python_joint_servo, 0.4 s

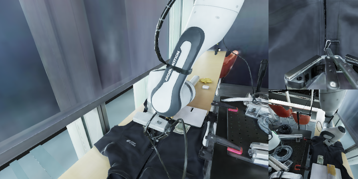R joints 18 49 0 -113 26 164 81, 553 169 -132, 1 13 -99, 100 1 2, 0. Camera 332 572 351, 56 -72 -41, -81 -58 -9
arm.servo_j([0.307, 0.862, 0.000, -1.976, 0.458, 2.857, 1.419])
arm.gripper.move(0.000)

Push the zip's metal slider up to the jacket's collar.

arm.servo_j([0.445, 0.909, -0.031, -1.898, 0.453, 2.814, 1.559])
